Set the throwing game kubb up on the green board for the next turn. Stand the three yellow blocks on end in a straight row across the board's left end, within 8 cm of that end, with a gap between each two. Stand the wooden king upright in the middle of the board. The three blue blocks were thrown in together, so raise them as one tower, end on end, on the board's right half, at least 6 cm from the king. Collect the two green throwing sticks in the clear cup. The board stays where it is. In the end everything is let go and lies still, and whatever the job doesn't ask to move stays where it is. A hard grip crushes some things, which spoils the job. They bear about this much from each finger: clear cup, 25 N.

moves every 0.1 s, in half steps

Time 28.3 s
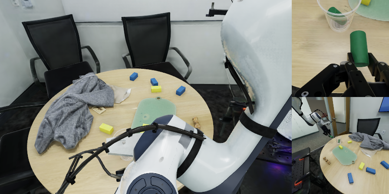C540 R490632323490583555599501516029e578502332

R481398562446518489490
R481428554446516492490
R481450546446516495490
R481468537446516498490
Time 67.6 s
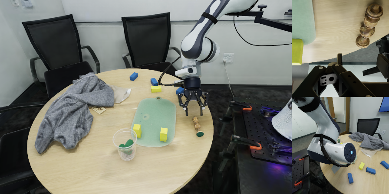C540 R551644387501568426600498498061e616501422

R537516505509494506500
R530516504509496506500e517496503
R527518504509496506500e517500505
R524520501507498507500
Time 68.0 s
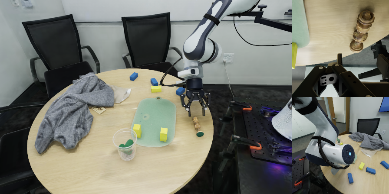C540 R554646388502569428600498501061e617501422

R518522498506500506500
R515522496503500506500
R511518494
R510514496
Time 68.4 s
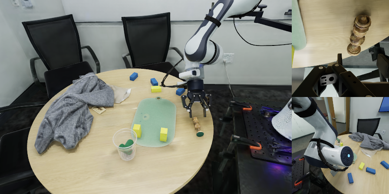C540 R555648388502570428600498501061e618502423

R508512497
R507510498504500504500
R508508497
R508504497
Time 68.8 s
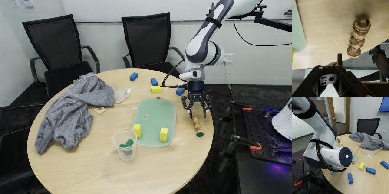C540 R556649388501571429600499501061e618503423

R506500497
hold
hold
hold
